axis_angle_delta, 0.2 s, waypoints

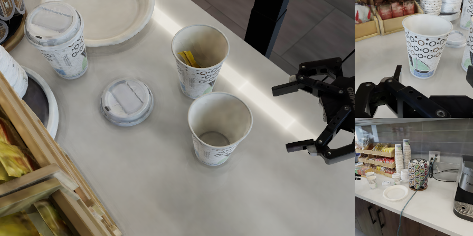R 639 285 86, 66 -67 -33, -71 -71 2, 88. Camera 914 318 553, -35 -29 -89, -63 77 0

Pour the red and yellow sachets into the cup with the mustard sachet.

position: -0.2 0.0 0.1; rotation: 0.70 -0.71 0.05 0.5; gripper: 8.8
